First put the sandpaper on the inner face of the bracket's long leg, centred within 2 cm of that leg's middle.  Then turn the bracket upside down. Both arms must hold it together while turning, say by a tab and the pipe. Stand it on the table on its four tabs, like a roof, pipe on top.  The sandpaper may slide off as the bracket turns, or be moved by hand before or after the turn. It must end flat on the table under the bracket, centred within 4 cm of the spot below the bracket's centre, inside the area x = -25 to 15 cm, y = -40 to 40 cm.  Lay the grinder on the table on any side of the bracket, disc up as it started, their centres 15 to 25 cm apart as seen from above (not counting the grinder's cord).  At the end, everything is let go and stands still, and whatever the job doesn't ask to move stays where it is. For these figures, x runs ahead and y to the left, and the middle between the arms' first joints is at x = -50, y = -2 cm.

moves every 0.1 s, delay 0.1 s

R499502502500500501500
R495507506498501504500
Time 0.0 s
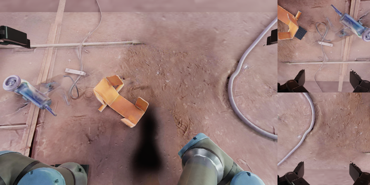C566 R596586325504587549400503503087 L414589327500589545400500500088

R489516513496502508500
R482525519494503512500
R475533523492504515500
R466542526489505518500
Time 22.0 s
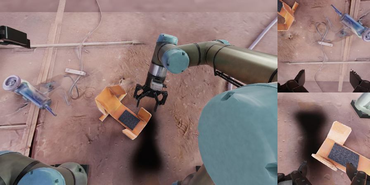C566 R510678308464566434408487538077 L414589327500589545400500500087

R515498513476529497500
R507499506489513499500
R501500502497503500500
hold
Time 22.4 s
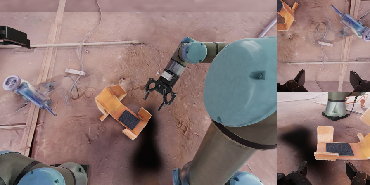C566 R514678312448553433421500561077 L414589327500589545400500500087

hold
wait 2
L501501500499501500500
L504505502497505501500
L508510503495511503500
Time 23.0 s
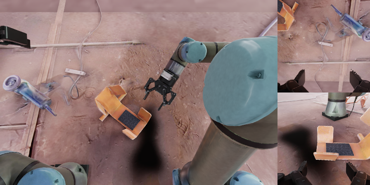C566 R514678312448553433421500561077 L414590327501590544400500502087

L513515505493517504500
L516518505491521505500
L519521506489525505500
L520523506488527504500
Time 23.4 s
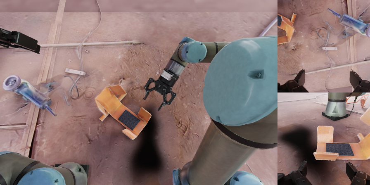C566 R514678312448553433421500561077 L420596329505594534404496527087

L521525506488529502500
L521525505489529501500
L520523504490529499500
L518521504491527498500
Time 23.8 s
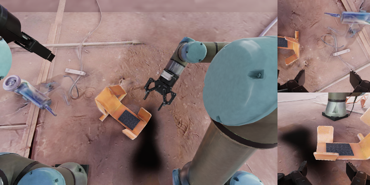C566 R514678312448553433421500561077 L428605331513598516420500560087

L516518504492524497500
L514516503494519497500
L511511502495515498500
L506507501497509498500
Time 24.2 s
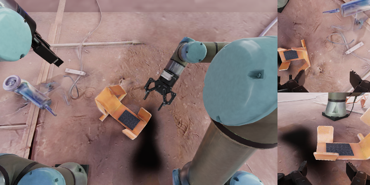C566 R514678312448553433421500561077 L433612332519598503439509579087

L503502501499504499500
hold
hold
hold
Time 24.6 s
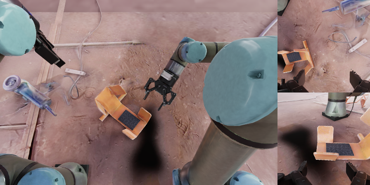C566 R514678312448553433421500561077 L434612332520598502442510581087

hold
L501502500500501500500
L502505500499503500500
L504510501498506499500
L507516501497510498500
L509521501496513496500
L511525501495516495500
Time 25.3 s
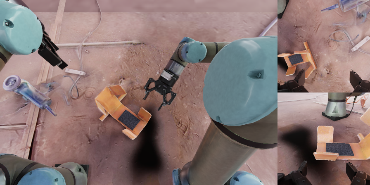C566 R514678312448553433421500561077 L436617333522598496451514586087

L512529501495518494500
L514532500495520493500
L514535499495521491500
L515536498495522489500
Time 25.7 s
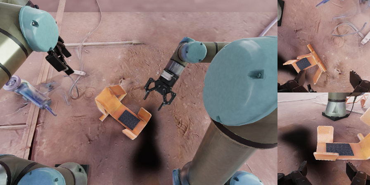C566 R514678312448553433421500561077 L441628333528595484475523594087

L515538498495522488500
L515538497495523486500
L515539496496522485500
L515539494497522484500
